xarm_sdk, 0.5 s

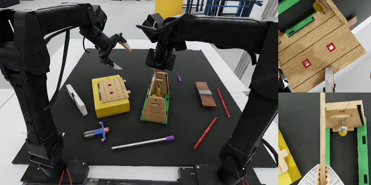R 342 -59 225, 53 7 -85, -17 -97 -19, 4. L 376 82 256, 12 -70 -70, 79 -37 50, 90. Camera -208 -4 563, 76 3 -65, 4 -100 0
right.set_servo_cartesian([341.8, -59.3, 224.8, -167.4, -29.8, -16.2])
right.set_gripper_position(37)
left.set_servo_cartesian([376.1, 81.9, 256.0, 144.7, 30.3, 45.4])
left.set_gripper_position(844)

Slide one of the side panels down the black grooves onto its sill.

right.set_servo_cartesian([343.4, -54.0, 207.3, -166.8, -30.0, -16.1])
right.set_gripper_position(22)
left.set_servo_cartesian([376.1, 81.9, 256.0, 144.8, 30.3, 45.5])
left.set_gripper_position(849)
